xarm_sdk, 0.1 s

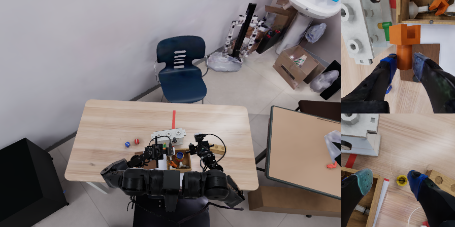R 300 -118 165, 67 23 -71, 32 -95 -1, 44. L 237 83 172, 38 -19 -91, -93 -10 -36, 19. Camera -176 15 1324, 50 2 -86, 4 -100 1
right.set_servo_cartesian([299.8, -118.0, 164.9, -179.4, -45.0, 18.2])
right.set_gripper_position(402)
left.set_servo_cartesian([237.5, 83.3, 171.6, -158.2, -12.2, -88.5])
left.set_gripper_position(172)

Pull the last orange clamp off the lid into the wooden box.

right.set_servo_cartesian([284.2, -142.2, 164.5, -179.9, -44.6, 19.8])
right.set_gripper_position(409)
left.set_servo_cartesian([232.0, 67.6, 160.3, -162.8, -12.0, -88.3])
left.set_gripper_position(28)
